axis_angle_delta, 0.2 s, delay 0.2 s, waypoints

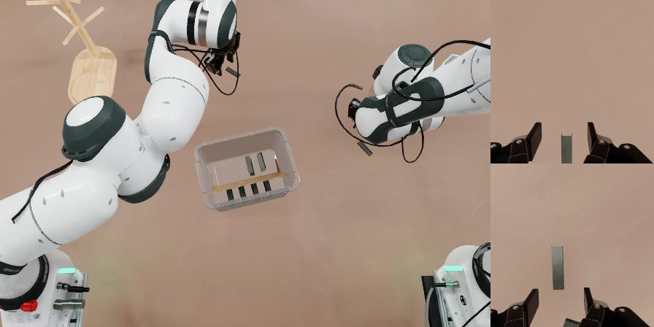R 398 -310 15, 0 1 -100, -57 -82 0, 55. L 620 92 13, 0 0 -100, 80 -60 0, 56. Camera -93 20 1037, 36 1 -93, -1 -100 -1

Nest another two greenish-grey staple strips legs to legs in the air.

right position: 0.4 0.2 -0.1; rotation: -0.43 -0.80 -0.41 0.2; gripper: 5.6
left position: 0.1 -0.2 0.0; rotation: -0.66 0.73 -0.20 0.4; gripper: 5.6
